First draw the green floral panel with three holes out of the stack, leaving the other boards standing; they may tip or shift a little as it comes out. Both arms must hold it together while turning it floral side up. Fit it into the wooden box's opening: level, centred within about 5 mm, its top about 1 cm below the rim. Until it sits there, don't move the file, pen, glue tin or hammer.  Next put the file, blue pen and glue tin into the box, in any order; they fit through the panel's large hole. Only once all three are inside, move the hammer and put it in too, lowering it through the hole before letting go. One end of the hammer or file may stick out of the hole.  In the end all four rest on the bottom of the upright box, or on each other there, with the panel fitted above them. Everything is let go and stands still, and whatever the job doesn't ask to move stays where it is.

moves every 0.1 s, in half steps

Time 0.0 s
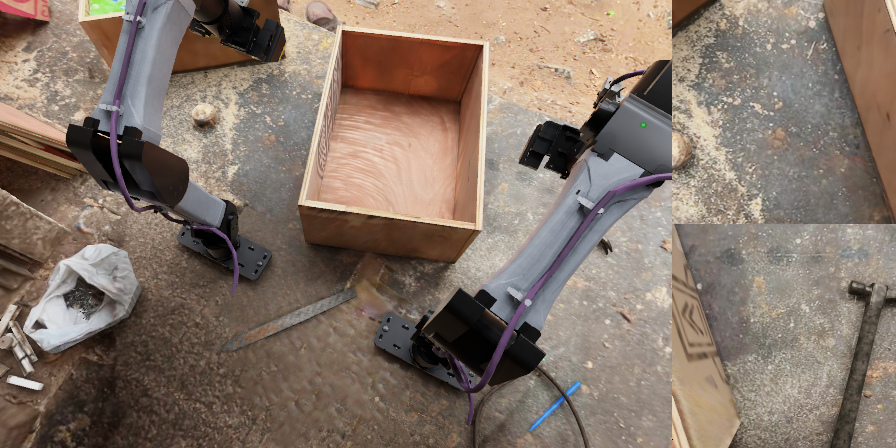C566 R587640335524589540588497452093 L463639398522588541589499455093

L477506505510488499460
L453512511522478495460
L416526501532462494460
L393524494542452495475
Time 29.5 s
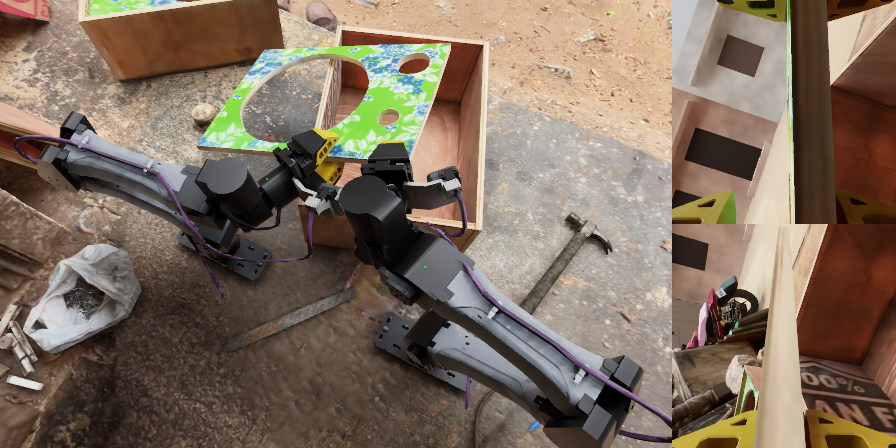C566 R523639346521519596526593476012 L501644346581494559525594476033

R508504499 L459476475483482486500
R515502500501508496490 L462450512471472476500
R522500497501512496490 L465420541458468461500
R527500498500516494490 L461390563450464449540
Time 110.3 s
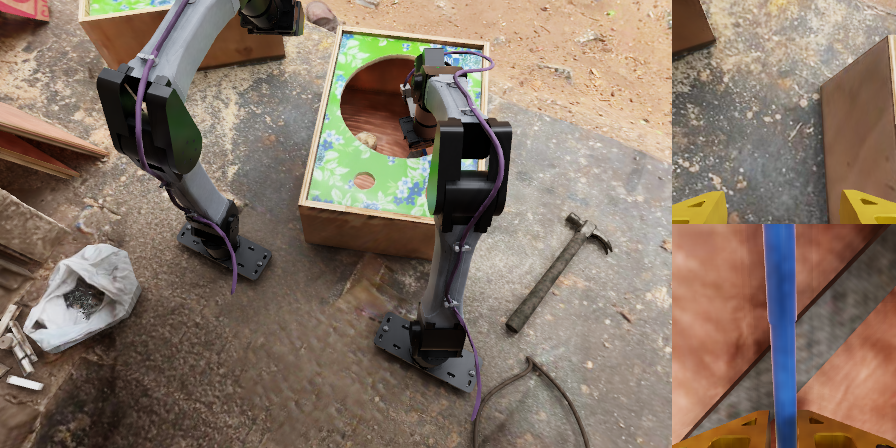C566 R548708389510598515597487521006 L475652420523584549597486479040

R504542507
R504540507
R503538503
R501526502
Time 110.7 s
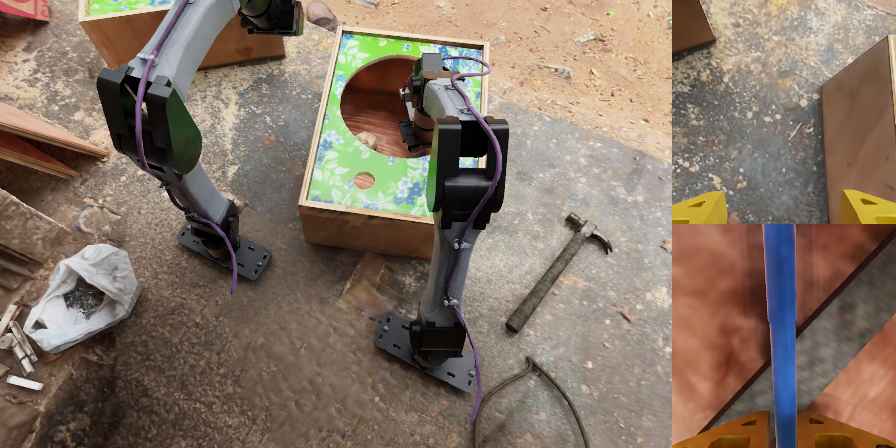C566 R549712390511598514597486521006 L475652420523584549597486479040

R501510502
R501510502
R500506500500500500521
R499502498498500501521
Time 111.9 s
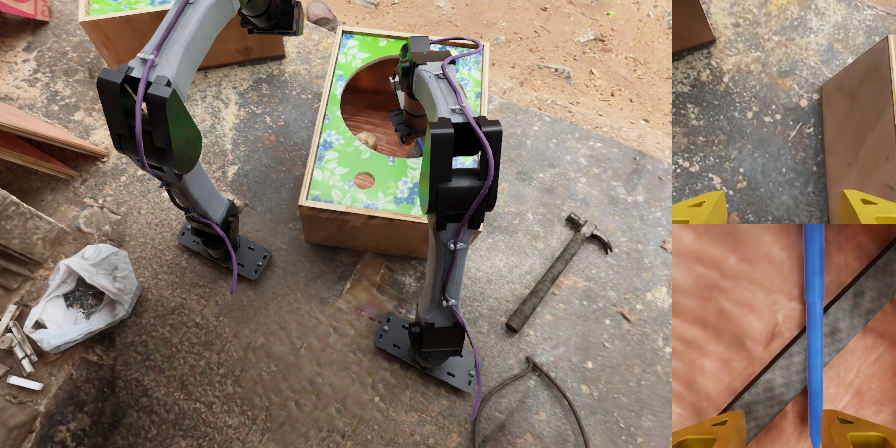C566 R543700389513599511596484523025 L475652420523584549597486479040

R476304443506504505500
R488298437509504503500
R507308429513508507500
R521322420515510508500
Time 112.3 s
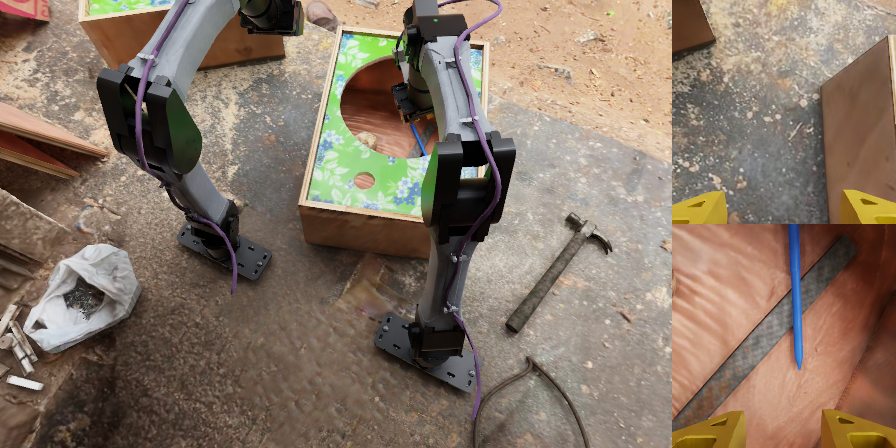C566 R542676385513598517596483522025 L475652420523584549597486479040

R561358407514524512535
R596386400518536517535
R622422388517544520517
R624452381513546521500
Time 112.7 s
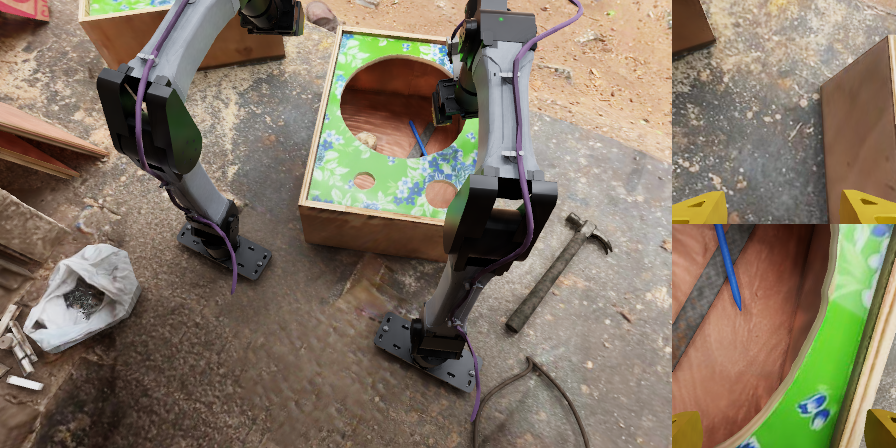C566 R561663371513597520599486501059 L475652420523584549597486479040

R612474389515542520500
R605484400518540517500
R602496405521538512500
R604500411523538507500
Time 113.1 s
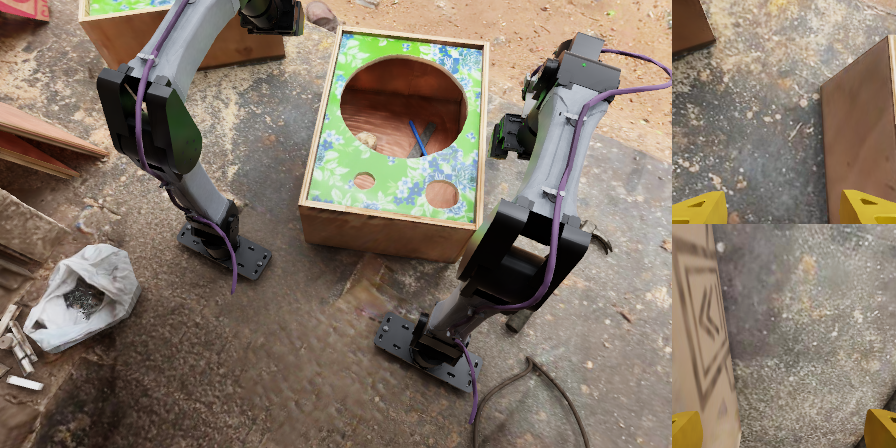C566 R583666352512598516596493473059 L475652420523584549597486479040

R603508413524538503500
R604514417525536500500
R604522419526538496500
R608524422525538492500
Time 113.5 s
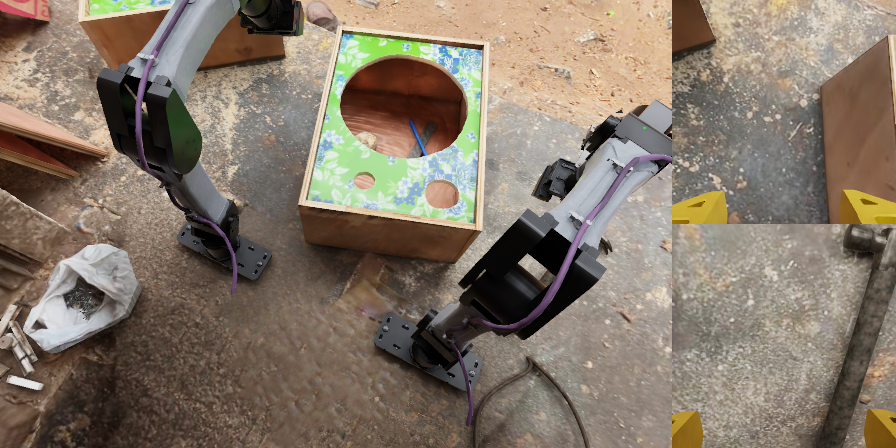C566 R603676334514598515585496448059 L475652420523584549597486479040

R602534432524538490500
R599540442523536486500
R556554470517522493500
R521566493513508500500
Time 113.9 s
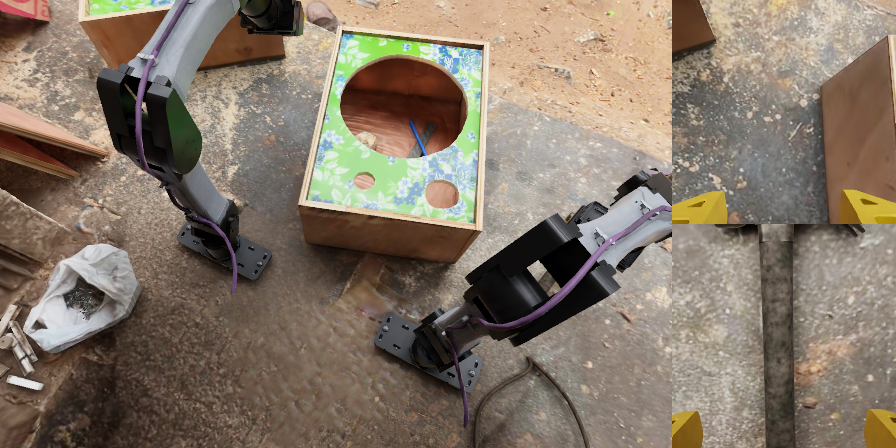C566 R615686321520597515573496431059 L475652420523584549597486479040

R502544514511500503500
R500514519511498501500
R505486523513496496500
R502480520513496496500
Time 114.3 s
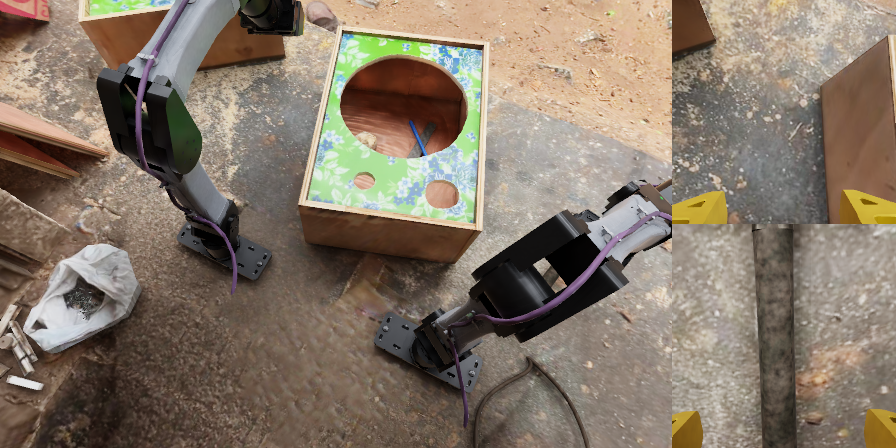C566 R616693321519597514572496431059 L475652420523584549597486479040

R497482518512496498500
R495484516511496501500
R494484514508498499500
R497484509506498500500
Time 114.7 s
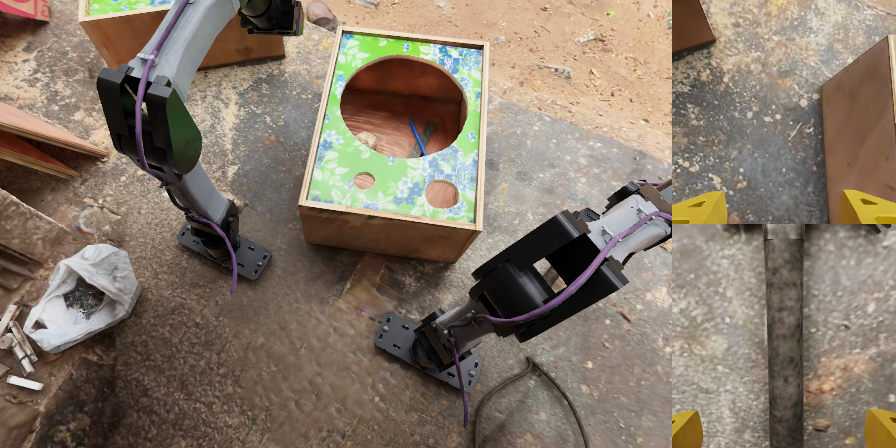C566 R616693322518597517573499432059 L475652420523584549597486479040

R500484506
R501486504
R501486502
R502486499
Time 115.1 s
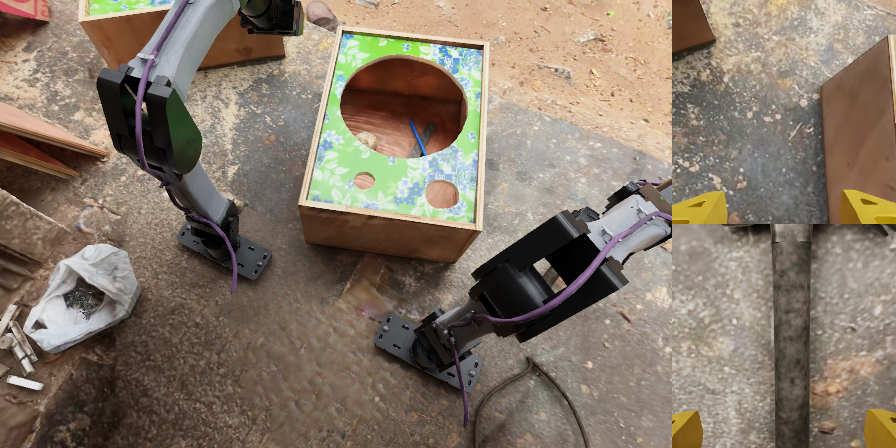C566 R615693323517597519573500432059 L475652420523584549597486479040

R502486499
R502490499
R500494500
hold
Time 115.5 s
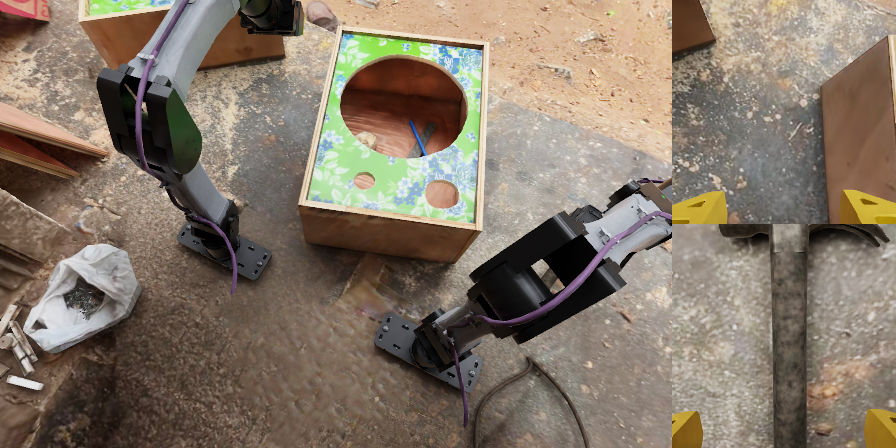C566 R616691323519596520573500432059 L475652420523584549597486479040

hold
hold
R513516508501502496500
R527532519504502492500
R533554523503502495500
